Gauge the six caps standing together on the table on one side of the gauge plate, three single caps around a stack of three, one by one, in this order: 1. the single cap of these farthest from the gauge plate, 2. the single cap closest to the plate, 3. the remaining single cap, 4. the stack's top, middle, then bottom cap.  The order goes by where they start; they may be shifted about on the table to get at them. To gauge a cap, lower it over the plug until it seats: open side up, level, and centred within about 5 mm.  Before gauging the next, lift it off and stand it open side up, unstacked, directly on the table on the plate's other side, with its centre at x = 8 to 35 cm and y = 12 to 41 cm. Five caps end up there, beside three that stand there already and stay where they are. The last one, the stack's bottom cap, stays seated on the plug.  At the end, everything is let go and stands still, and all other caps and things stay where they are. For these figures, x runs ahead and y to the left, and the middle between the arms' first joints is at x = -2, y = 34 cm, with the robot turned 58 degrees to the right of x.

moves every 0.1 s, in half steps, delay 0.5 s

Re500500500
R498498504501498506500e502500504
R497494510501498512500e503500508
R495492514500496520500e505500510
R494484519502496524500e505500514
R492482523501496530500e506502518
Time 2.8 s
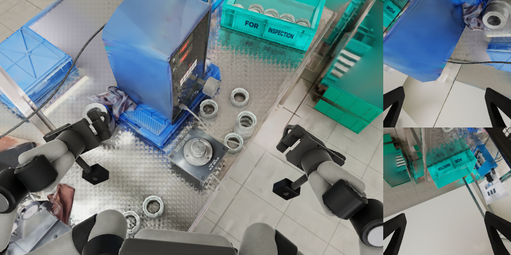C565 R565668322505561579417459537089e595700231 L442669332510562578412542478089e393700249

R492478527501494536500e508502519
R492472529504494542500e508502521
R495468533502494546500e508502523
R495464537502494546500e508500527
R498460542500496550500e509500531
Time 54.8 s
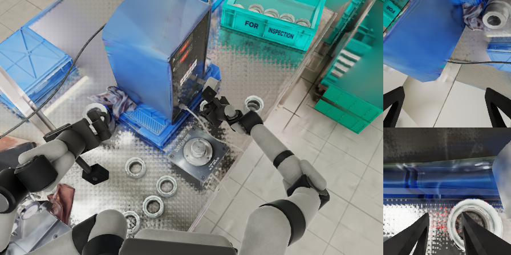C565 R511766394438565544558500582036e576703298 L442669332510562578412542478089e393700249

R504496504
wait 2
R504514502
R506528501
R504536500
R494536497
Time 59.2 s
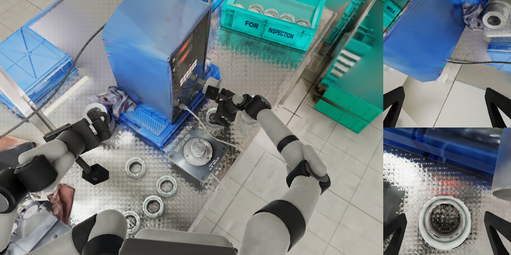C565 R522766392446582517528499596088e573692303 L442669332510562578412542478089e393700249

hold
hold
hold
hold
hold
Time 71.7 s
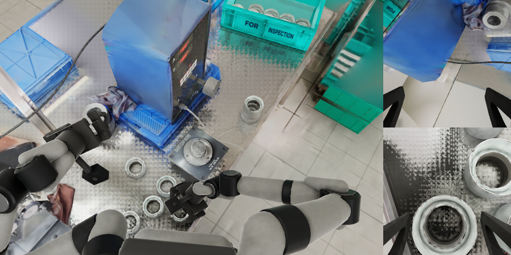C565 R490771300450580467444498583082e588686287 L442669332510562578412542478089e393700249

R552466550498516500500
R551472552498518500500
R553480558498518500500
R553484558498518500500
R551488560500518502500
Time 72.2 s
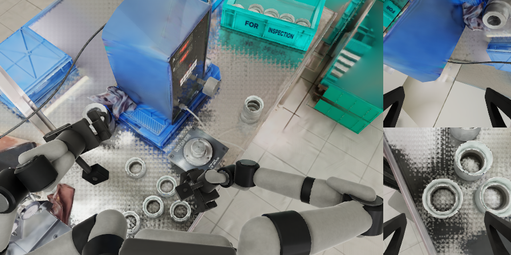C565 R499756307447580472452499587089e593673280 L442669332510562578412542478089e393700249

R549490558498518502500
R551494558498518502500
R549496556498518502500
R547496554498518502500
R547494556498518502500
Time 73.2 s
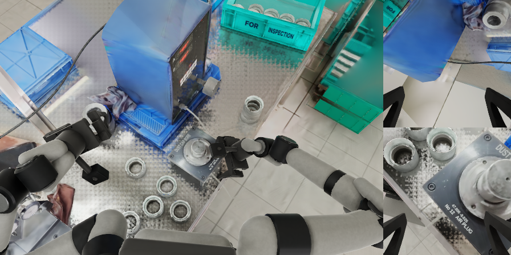C565 R522749335438577488480499598089e596668274 L442669332510562578412542478089e393700249

R537494559500516504500
R537496559498516504500
R535494559498516504500
R533494561500518504500
R531494562500518504500
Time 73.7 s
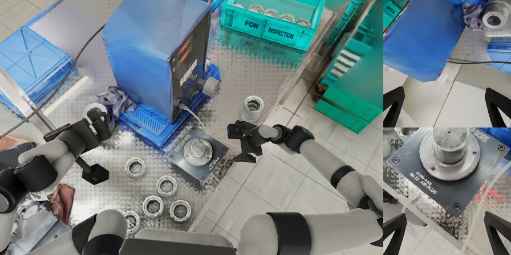C565 R535749350435576498496499600089e596669276 L442669332510562578412542478089e393700249

R532498564498518504500
R530498564498516504500
R528498566498516504500
R524500564498516504500
R521500560498514504500
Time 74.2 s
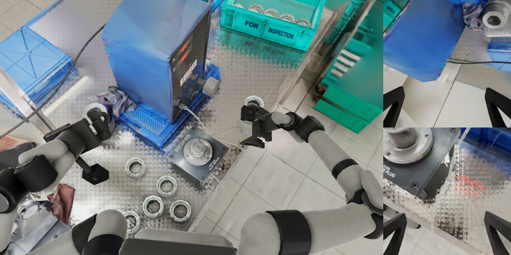C565 R545748365434574509511498599089e595673280 L442669332510562578412542478089e393700249

R514500551498512502500
R512500541500510502500
R504498524
R506498520500504502500
R508498519
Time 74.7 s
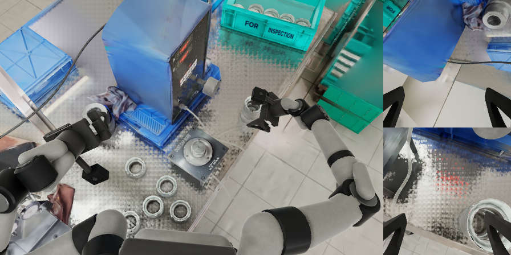C565 R553748382433572519525498597089e591679287 L442669332510562578412542478089e393700249

R508496521500504500500
R504496518498504500500
R502496518
R506494518500504502500
R505494516
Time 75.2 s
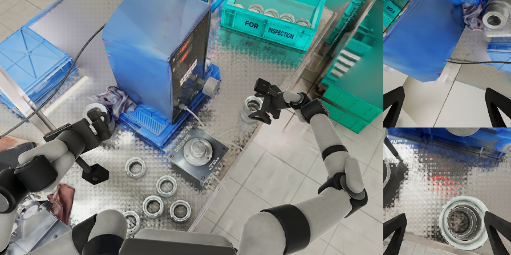C565 R556749390434571524533499595089e587683293 L442669332510562578412542478089e393700249

R506492518500504500500
R503496510
R498494504
R500494502
R500494502
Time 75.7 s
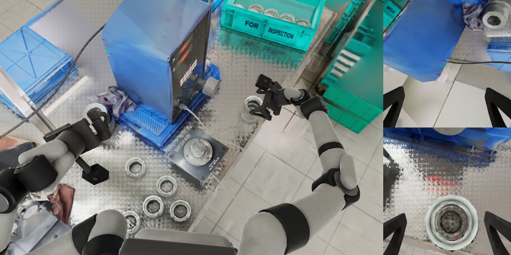C565 R558749394434571526535499594089e585684295 L442669332510562578412542478089e393700249

R500494502
R500494502
hold
hold
hold
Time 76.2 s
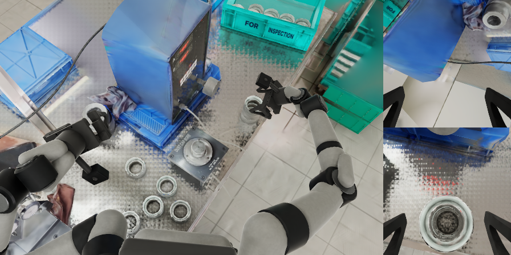C565 R558750395435571526536499593089e584685296 L442669332510562578412542478089e393700249

R498510502
R494522503
R494534503
R496542500
R500542498
R498534498
R498518500502500502460
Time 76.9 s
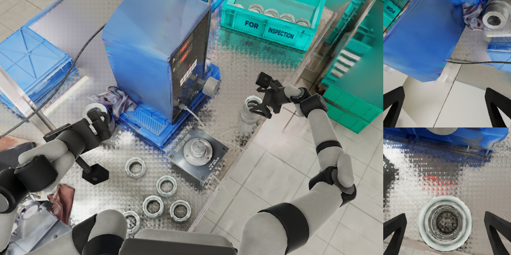C565 R558750396435571526536500593089e584685297 L442669332510562578412542478089e393700249

R498508500502500502460
R500504500502500500460
R500504500502500500460
R500486500500500500460
R500466500500500500460
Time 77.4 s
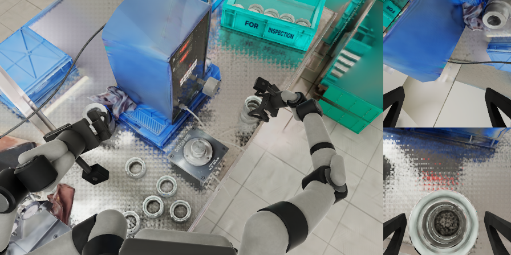C565 R557758396435571525536500593082e581689299 L442669332510562578412542478089e393700249

R485454485500492500490
R472442476504486500490
R459446467504480502490
R456458458502478500490
R456470452500476500490
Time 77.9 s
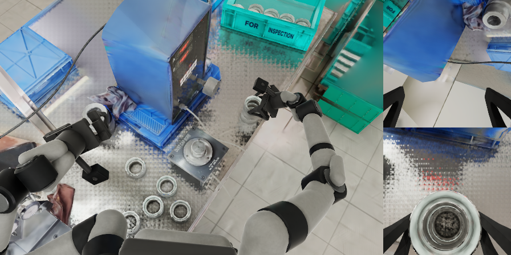C565 R557758395434571525536501593069e581689298 L442669332510562578412542478089e393700249

R450470452500474500490
R448468454502474502490
R446466454502472502490
R448468452500472502490
R448472452500474500490
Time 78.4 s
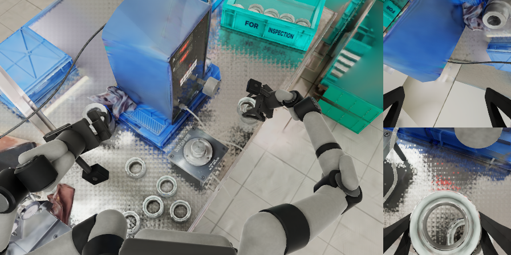C565 R547749386431571514520501598069e586683293 L442669332510562578412542478089e393700249

R448472452502474500490
R446472452502472502490
R448474450502472500490
R448476450502474500490
R447480448502474500490
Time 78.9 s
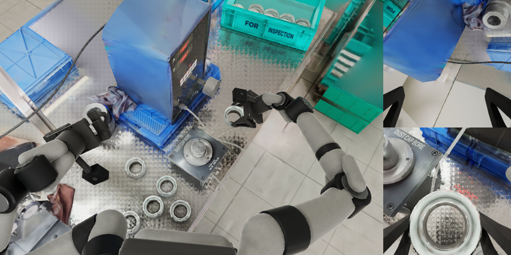C565 R535744375430571499499501600069e588679291 L442669332510562578412542478089e393700249

R448484450500474500490
R469490469500484500490
R472496472502488500490
R467498469502486500490
R461496465500484502490
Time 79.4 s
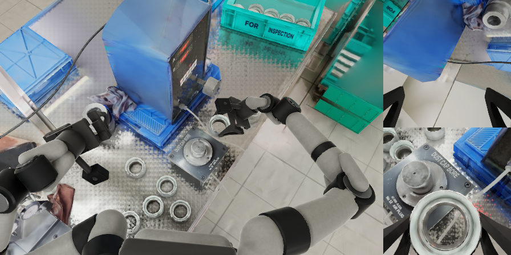C565 R521739363431571484477500597069e588677290 L442669332510562578412542478089e393700249

R476496482500490502490
R481498486502494500490
R481502484502494500490
R478504480500494500490
R483504487500496500490
